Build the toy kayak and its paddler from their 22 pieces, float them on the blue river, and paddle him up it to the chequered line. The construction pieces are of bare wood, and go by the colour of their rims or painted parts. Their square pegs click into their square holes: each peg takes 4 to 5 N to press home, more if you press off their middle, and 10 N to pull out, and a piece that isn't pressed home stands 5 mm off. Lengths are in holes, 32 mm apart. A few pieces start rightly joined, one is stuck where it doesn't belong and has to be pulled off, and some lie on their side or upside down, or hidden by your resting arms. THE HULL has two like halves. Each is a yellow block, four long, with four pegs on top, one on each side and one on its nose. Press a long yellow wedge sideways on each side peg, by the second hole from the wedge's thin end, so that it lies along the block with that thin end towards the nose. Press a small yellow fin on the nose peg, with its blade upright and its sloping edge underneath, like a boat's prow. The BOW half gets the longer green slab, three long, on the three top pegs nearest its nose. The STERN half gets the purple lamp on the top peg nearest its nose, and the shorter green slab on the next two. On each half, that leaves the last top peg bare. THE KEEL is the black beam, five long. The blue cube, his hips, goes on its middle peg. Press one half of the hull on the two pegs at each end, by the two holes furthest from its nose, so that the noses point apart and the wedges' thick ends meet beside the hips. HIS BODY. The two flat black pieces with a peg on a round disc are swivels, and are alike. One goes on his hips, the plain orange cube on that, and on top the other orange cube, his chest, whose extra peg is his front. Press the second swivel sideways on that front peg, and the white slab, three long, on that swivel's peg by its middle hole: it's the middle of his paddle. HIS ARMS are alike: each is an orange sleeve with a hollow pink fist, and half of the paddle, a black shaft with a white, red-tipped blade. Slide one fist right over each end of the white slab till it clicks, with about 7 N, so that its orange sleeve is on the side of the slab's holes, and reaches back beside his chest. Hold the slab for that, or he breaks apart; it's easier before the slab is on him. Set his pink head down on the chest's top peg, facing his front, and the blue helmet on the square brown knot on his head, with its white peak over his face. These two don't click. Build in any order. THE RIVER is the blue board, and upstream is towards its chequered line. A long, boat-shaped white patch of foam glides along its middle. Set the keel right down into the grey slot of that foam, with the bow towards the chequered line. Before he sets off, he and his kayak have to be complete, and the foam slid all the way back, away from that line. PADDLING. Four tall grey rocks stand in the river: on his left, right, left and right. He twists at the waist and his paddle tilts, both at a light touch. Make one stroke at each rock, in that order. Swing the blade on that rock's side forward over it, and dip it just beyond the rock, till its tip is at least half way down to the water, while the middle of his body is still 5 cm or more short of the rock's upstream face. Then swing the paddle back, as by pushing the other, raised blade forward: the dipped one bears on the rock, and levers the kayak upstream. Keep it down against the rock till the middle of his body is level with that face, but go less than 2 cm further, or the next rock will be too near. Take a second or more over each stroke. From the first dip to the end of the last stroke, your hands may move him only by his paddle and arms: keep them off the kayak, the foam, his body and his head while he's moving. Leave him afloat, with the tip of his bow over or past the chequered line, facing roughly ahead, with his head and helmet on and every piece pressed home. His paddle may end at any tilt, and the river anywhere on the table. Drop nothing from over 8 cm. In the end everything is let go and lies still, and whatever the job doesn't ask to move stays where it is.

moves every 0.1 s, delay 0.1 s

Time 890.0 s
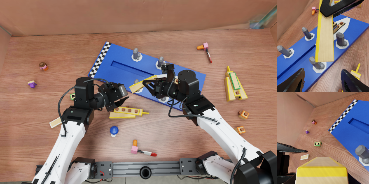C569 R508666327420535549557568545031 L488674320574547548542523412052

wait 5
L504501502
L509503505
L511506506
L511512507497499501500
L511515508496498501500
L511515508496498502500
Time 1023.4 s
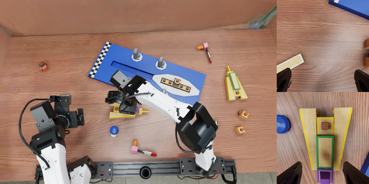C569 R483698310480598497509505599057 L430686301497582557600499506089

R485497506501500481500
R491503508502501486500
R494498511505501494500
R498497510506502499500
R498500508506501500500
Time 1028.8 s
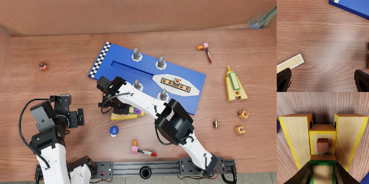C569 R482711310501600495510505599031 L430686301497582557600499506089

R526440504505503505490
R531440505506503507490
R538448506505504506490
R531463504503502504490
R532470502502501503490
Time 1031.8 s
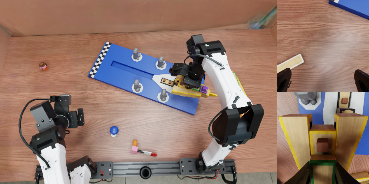C569 R557685331499600497536504593031 L430686301497582557600499506089

R526500529504501501490
R523499524504501501490
R519493517505501501490
R518488511505501501490
R513492510506500501490
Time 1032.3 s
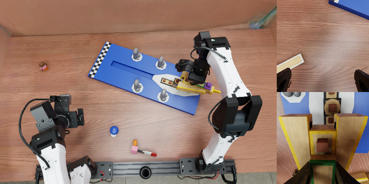C569 R565689336499600495540505592031 L430686301497582557600499506089

R507498510505499501490
R502502508504498501490
R501504502
R501506500
R501505500501498500490
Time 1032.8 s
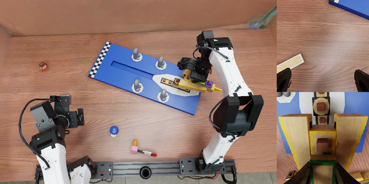C569 R566691339498600499540502592031 L430686301497582557600499506089

R501505501
R501505500
R500503500500497501490
hold
R500497500
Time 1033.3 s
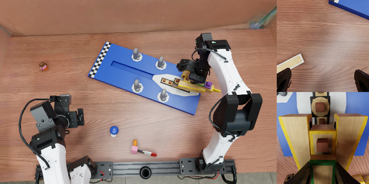C569 R566694340498600498539502592031 L430686301497582557600499506089

R500495500
R500495500
R500495500
R500495500
R500495500
R500495500
R500495500
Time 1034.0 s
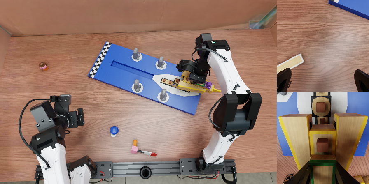C569 R566694339498600498538502592031 L430686301497582557600499506089

R500495500
R500495500
R500495500
R500495501
R500495501
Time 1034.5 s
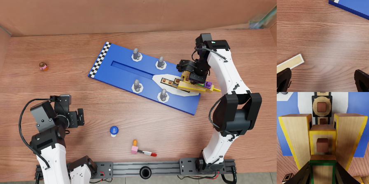C569 R566694339498600498537502593031 L430686301497582557600499506089

R500495501
R500495501
R500495501
R500495501
R500495501
R499495501
R499495501
R500496501
R500496501
R500496501
R500497501
R500486502505501500490
R500476502508501500490
R500485500506501500490
R500498499
R500512498498501500490
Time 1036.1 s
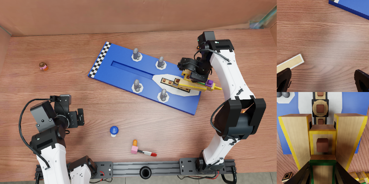C569 R566688340498600506537496593031 L430686301497582557600499506089

R500518496496501500490
R500517498496501500490
R500519498496501500490
R500519498496502500490
R500521497495502500490
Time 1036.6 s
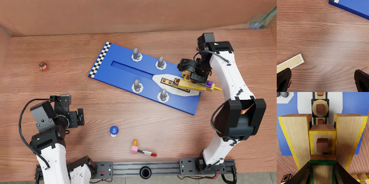C569 R566691339498600505537496593031 L430686301497582557600499506089

R500521497495502500490
R500519498495502500490
R500517498495502500490
R500516498495502500490
R501515499496502500490
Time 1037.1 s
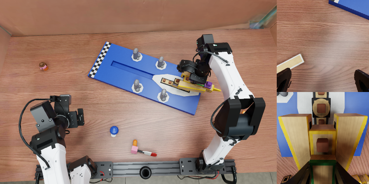C569 R566693339498600504537497593031 L430686301497582557600499506089

R501515499496502500490
R500515498496502500490
R500515498496502500490
R500515498496502500490
R500514499496502500490
R500514499496502500490
R500512498496502500490
R500510499497502500490
R500509499497501500490
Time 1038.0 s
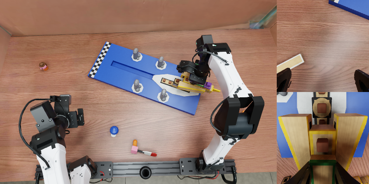C569 R566694339498600502537499593031 L430686301497582557600499506089

R500509499497501500490
R500509499497501500490
R500509499497501500490
R500509499
R500507499
R500503499
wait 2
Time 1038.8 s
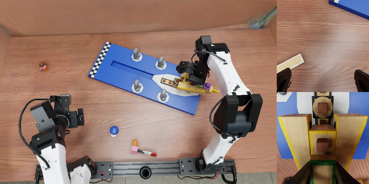C569 R566696339498600500538501593031 L430686301497582557600499506089

hold
R500502500
R500503500
R500504500499501500490
R500505499
R500506500
R500506500499501500490
R500506500
R500506500498500500490
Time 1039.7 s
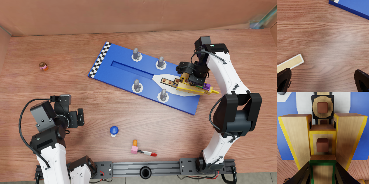C569 R566698339498600499539502592031 L430686301497582557600499506089

R500506500
R500506500498500500490
R500505500
R500505500498500500490
R500506500
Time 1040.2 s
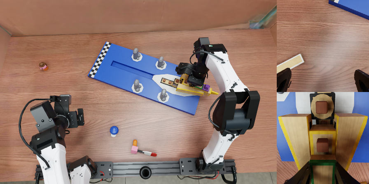C569 R566700338498600496539504592031 L430686301497582557600499506089

R500506500498500500490
R500505499
R500506499
R501505499
R502505498500499499490
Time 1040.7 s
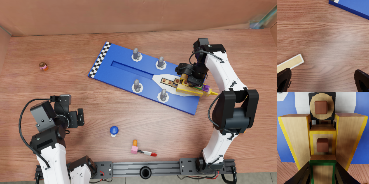C569 R566701339498600495539505592031 L430686301497582557600499506089

R502505497
R503504495501499498490
R503503495
R503501494500499497490
R504497496
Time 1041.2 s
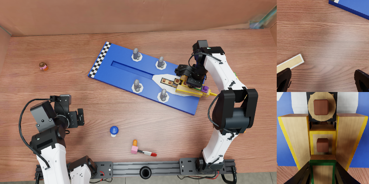C569 R566705338498600496539504592031 L430686301497582557600499506089

R504495497
R504495496
R503495496
R501489499502499499490
R499483503505499501490
R499484503505499500490
R500484502505499500490
R500484502504499500490
R500484502504499500490
R500484503505499500490
R500484503505499500490
R500484502504499500490
R500484502504499500490
R500484503505499500490
R500484503505499500490
R500484502504499500490
R500484502504499500490
R500484503505499500490
R500484503505499500490
R500484502505499500490
R500484502504499500490
R500484502504499500490
R500484503505499500490
R500484503505499500490
R500484502504499500490
R500484502504499500490
R500484503505499500490
R500484503505499500490
R500484502504499500490
R500484502504499500490
R496492504505498500490
R492501505506498500490
R491502503505498500490
R491500501503498500490
R493501500
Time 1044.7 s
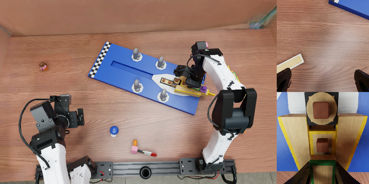C569 R564706339497600499539502592031 L430686301497582557600499506089

R494505498501499499490
R494509497499499499490
R495513496
R497519492496499498490
R498526489493499498490
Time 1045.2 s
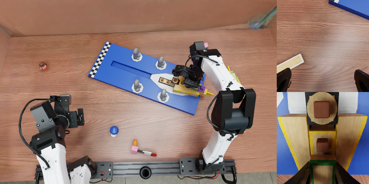C569 R562707340496600501538500592031 L430686301497582557600499506089

R503534483490499497490
R507542478487499496490
R509546474485499495490
R513550471484499494490
R513549473484499494490
